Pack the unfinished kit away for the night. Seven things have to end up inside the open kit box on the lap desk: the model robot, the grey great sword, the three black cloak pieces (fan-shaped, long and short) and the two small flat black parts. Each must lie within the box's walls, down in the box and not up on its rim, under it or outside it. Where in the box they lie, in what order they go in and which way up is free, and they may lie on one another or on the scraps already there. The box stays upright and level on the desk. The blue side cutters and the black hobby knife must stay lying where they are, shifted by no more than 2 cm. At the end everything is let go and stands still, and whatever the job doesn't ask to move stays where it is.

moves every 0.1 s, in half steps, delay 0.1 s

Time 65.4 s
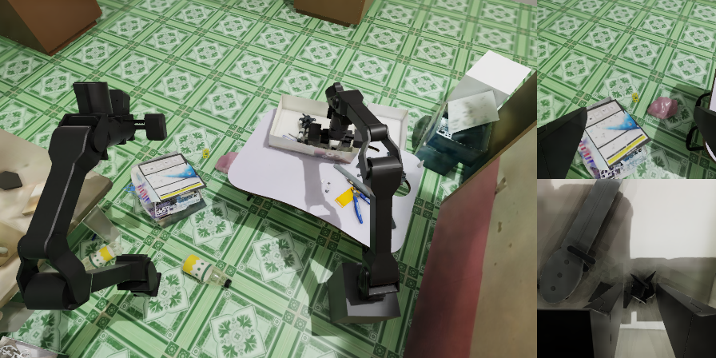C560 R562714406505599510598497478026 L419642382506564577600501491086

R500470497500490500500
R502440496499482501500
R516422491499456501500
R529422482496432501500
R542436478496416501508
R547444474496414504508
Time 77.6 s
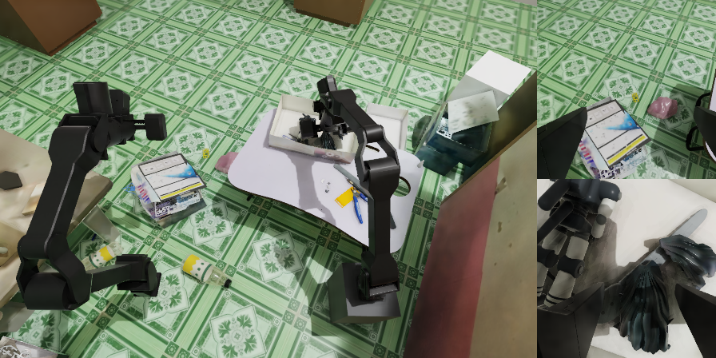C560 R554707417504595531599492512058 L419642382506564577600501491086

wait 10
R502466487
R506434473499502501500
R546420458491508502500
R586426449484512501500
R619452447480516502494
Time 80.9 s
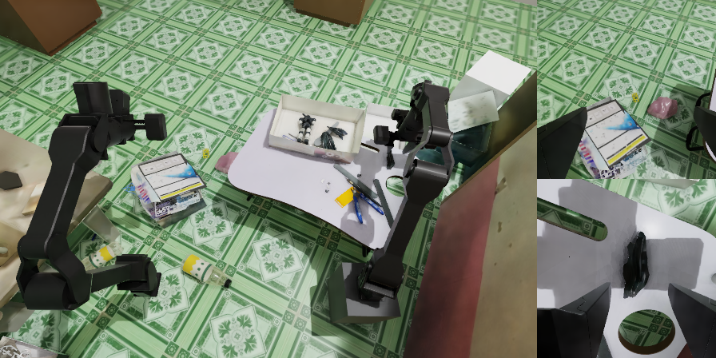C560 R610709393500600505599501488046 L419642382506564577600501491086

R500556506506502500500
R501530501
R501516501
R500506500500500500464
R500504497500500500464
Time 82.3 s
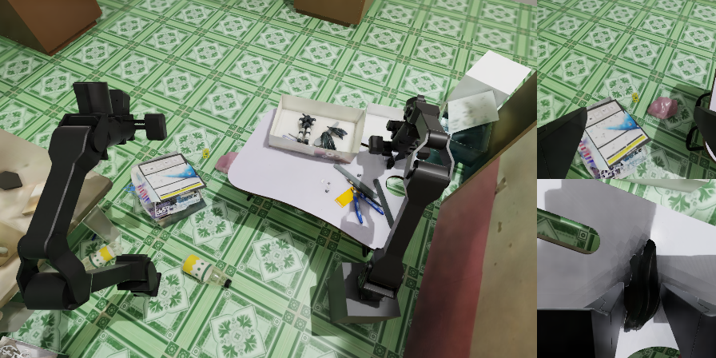C560 R610716394500600508599501487026 L419642382506564577600501491086

R477414513507482499490
R454392523510470499490
R424402541513460496490
R408422548513456496490
R396450558514454498490
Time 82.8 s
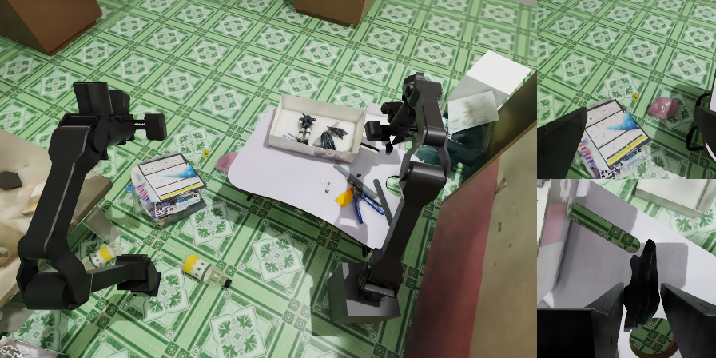C560 R596695400499599514599499512026 L419642382506564577600501491086

R394464561516454499490
R395494565514456498490
R395514568514456498490
R422542560511466498490
R447562548509474498490
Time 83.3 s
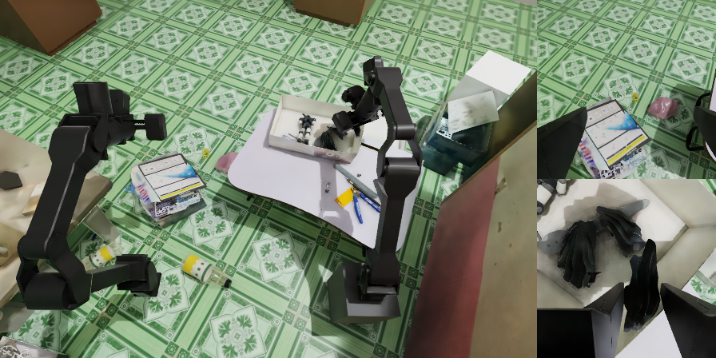C560 R571694414493597522589496545026 L419642382506564577600501491086

R477556531506486497490
R491542519503494500490
R497520508503498500517
R500508503501500499517
R501498501500500500514
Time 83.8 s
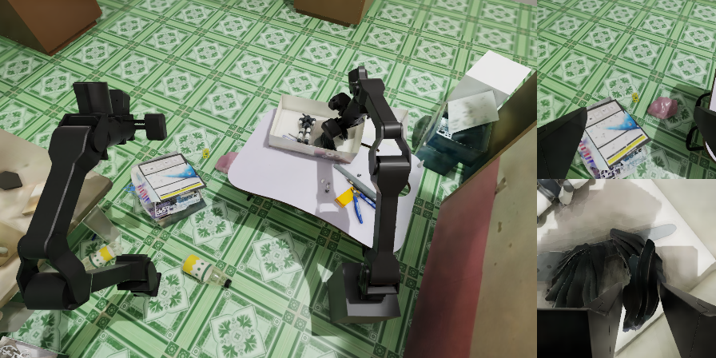C560 R566705419491597525585494553044 L419642382506564577600501491086

R500496503
R500496503
hold
hold
hold
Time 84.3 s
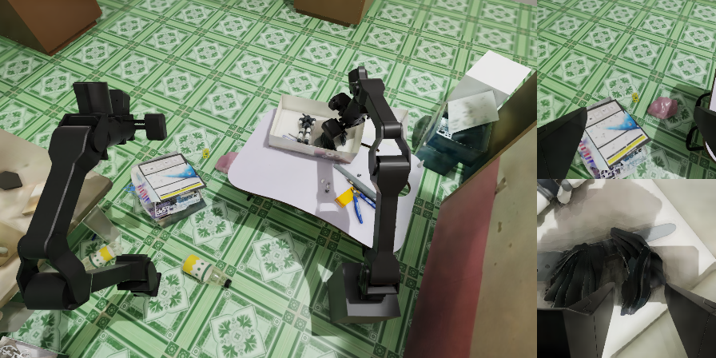C560 R566705420492597525585494553040 L419642382506564577600501491086

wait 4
R504464486
R504428475
R501398445
R500388419
R500408416
R498426423
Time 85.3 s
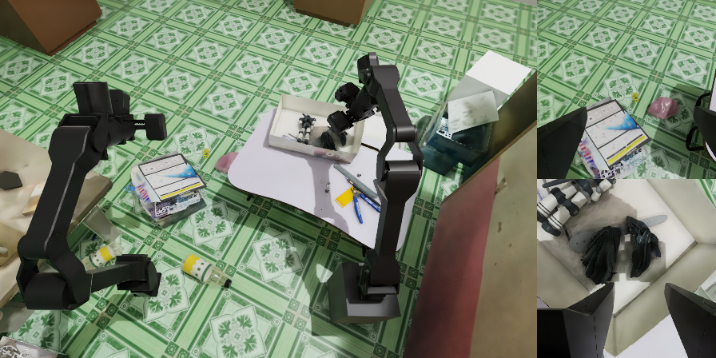C560 R567681406492596525585493552040 L419642382506564577600501491086

R498464456
R499488484
hold
hold
hold
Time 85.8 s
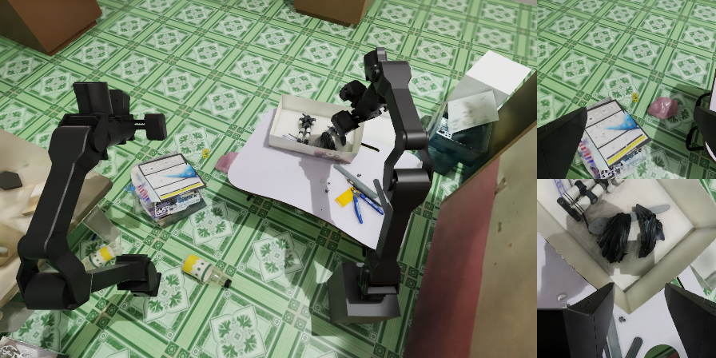C560 R567676401492596525585494553040 L419642382506564577600501491086

hold
hold
hold
hold
hold
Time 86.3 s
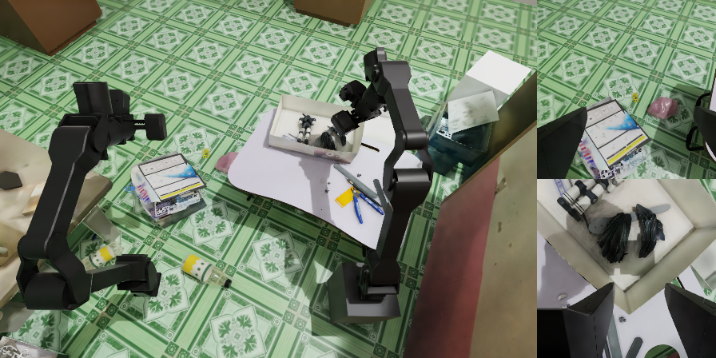C560 R567677401492596525585494553040 L419642382506564577600501491086

hold
hold
hold
hold
hold
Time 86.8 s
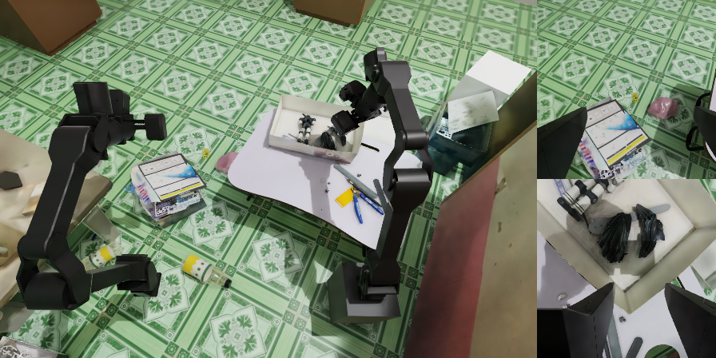C560 R567677401492596525585494553040 L419642382506564577600501491086

done
